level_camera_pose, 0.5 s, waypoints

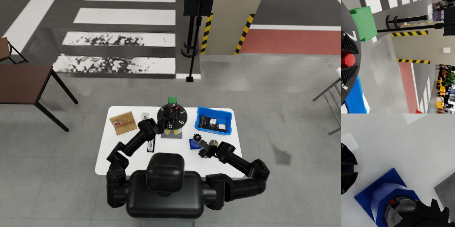R 261 1427 461, -37 91 21, 51 0 86, 12. L 58 1126 700, 49 34 80, 86 -2 -51, 18. Camera 1473, 1 86 51, 100 -1 0
R565857365463591521551500586012 L514782425549534580586498449018

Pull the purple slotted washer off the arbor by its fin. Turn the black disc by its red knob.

R566861366463591521550500586000 L513782426548534580586499449013
